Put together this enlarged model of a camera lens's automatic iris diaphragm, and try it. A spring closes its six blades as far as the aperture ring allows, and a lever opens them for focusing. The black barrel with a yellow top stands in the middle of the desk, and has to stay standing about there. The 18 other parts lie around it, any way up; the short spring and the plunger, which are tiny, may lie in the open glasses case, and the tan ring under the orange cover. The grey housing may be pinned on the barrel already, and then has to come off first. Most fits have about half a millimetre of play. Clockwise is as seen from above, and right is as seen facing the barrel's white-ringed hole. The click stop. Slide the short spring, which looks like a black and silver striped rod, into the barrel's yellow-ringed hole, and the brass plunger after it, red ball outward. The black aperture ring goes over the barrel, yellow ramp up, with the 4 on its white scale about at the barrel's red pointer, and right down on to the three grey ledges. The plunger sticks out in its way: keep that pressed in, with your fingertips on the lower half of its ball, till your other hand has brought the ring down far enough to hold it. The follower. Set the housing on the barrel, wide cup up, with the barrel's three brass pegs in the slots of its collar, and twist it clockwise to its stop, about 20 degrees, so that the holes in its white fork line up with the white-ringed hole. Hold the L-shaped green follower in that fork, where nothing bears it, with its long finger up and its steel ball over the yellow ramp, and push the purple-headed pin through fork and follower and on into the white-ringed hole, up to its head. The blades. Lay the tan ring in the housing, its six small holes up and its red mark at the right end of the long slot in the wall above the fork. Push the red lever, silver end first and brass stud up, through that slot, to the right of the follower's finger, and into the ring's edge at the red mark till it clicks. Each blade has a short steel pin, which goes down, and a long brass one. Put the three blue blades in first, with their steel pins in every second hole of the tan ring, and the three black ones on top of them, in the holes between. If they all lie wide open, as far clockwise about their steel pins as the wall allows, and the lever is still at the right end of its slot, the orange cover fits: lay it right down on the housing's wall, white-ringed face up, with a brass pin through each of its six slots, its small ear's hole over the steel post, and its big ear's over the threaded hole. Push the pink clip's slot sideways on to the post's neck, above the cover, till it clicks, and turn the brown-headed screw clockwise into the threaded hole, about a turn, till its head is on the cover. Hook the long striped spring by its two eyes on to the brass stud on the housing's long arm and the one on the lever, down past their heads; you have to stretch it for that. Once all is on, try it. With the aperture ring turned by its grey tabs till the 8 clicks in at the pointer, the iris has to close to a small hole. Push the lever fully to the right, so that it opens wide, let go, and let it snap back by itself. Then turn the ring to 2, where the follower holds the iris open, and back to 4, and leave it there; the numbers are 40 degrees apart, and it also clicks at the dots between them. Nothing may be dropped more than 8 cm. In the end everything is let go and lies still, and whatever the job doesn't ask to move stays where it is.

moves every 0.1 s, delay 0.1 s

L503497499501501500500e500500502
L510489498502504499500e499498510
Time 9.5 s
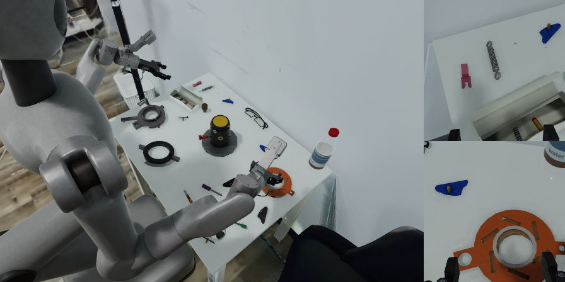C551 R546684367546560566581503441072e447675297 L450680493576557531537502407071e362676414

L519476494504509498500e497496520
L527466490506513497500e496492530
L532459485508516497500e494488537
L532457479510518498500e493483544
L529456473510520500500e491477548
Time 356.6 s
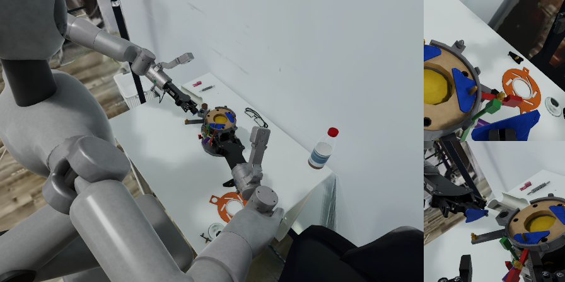C551 R508657381469513594591534525050e488610260 L485669419571544446470449419005e366612473

R522491489498496482500 L511501509514510507496
R522491489498495483500 L511501508514510506496
R522491489498495483500 L511502508514509506496
R522491490498496482500 L509504507514510507496
R514493494499498489500 L509505508514510508496
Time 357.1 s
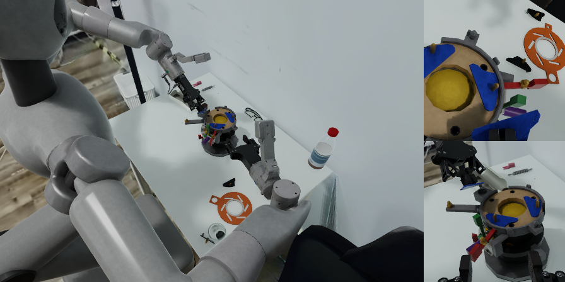C551 R517655375467529590594506532050e488608260 L490670423555566448460466415005e380605473

R506495499 L509505508514509508496
R502498500 L509505508515510507496
R501498500 L509506508515510507496
L509506508514509508496
L509506508514509508496
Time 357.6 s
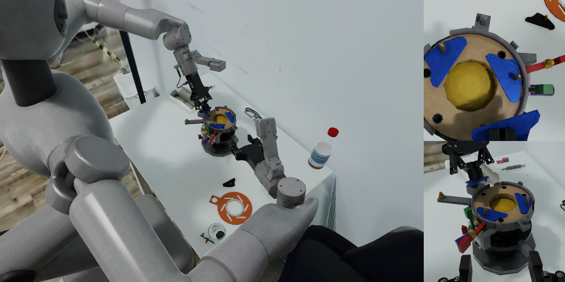C551 R520653374468531590594501533050e488608260 L494673427535584460448482417005e396597468

L509505509514510507496e532487483
L508505509514510507496
L505504505508505505496
L504503505508504504496
L504505508510505505496
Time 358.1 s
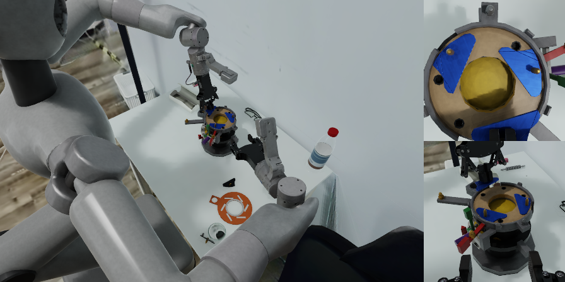C551 R520653374468531590594501533050e488608260 L498675430520595475437493423005e411590460

L505503504509506505496
L503502504505503503496
L503503504505503502496
L503504506507504503496
L504503504507505504496
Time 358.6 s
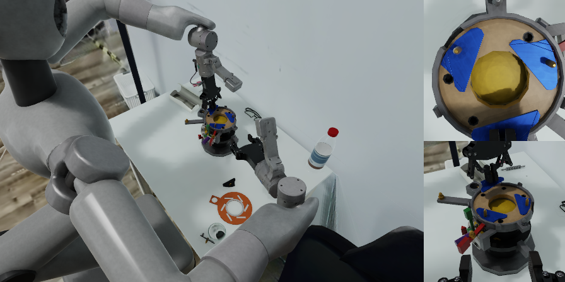C551 R520653374468531590594501533050e488608260 L500676432513598485431498427005e418587454

L504503506507505504496
L502502504504503502496
L500501502
L499501502
L499501502
